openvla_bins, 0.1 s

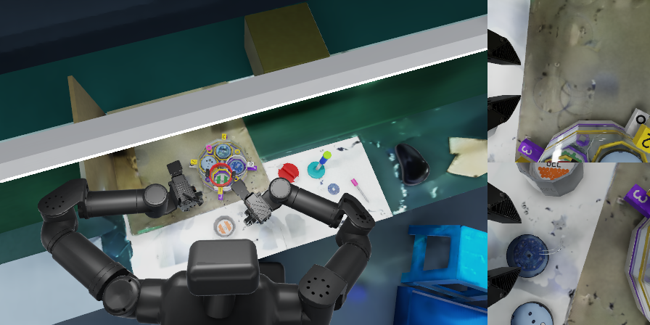R 51 216 1281, -1 31 95, 79 -58 20, 56. L -198 166 1245, -1 33 94, 91 -40 14, 40. Camera 1329, 1 -32 -95

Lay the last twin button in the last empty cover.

126 145 123 130 133 142 107 128 128 128 128 128 128 97
